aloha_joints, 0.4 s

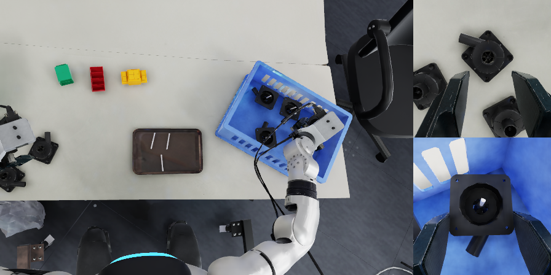R joints -40 -63 23 39 97 21 -42, 324 -452 45, 44 -60 -67, -82 -57 -2, 53. L joints -48 77 -36 15 -19 22 -71, 287 249 69, 15 -39 -91, -93 -38 1, 39. Camera 141 3 860, 20 -19 -96, -6 -98 18
[-0.835, 1.342, -0.621, 0.266, -0.338, 0.385, -1.233, 0.48, -0.693, -1.098, 0.406, 0.683, 1.701, 0.366, -0.732, 0.65]

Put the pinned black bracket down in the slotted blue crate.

[-0.835, 1.343, -0.621, 0.266, -0.338, 0.385, -1.233, 0.49, -0.696, -1.100, 0.414, 0.691, 1.690, 0.377, -0.742, 0.15]
